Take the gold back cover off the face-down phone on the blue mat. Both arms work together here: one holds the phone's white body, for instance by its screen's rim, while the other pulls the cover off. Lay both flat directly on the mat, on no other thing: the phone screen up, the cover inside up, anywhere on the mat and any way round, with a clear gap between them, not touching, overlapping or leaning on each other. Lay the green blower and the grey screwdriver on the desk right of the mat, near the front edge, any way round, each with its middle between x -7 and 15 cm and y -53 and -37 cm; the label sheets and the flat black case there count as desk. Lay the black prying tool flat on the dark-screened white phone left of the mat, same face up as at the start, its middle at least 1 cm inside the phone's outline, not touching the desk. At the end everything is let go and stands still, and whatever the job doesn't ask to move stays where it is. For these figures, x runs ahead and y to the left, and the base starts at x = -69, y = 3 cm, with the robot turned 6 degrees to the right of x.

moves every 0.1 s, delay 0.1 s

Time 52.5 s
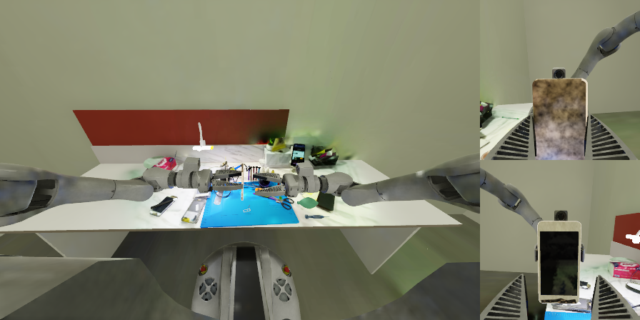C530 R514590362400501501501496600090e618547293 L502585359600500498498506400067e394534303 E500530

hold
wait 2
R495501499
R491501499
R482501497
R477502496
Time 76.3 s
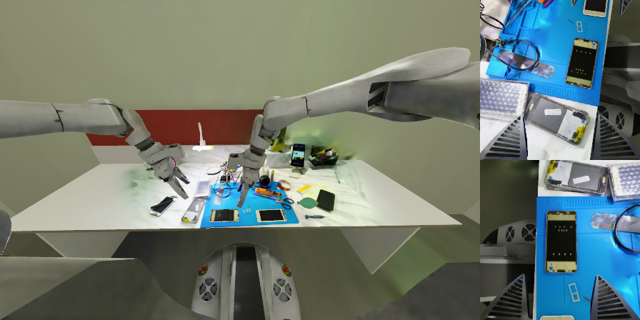C530 R498617367474597500500500600087e584512323 L439609371537593510524501403091e385500287 E500530

hold
hold
hold
hold
hold
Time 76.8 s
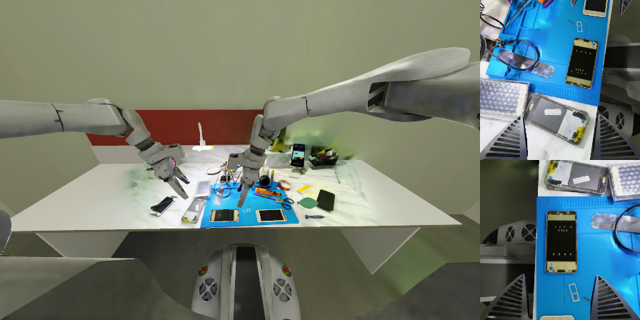C530 R498617367474597500500500600087e584512323 L439609371537593510524501403091e385500287 E500530

done
